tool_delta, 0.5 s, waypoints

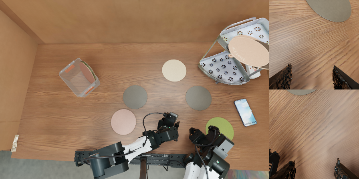R 272 854 -9, -9 85 52, 73 41 -55, 46. L 170 887 54, 60 64 49, 79 -38 -47, 49. Camera 945, -6 96 27, 100 6 0

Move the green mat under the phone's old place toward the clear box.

R536548484495495512494 L516570547483504521504
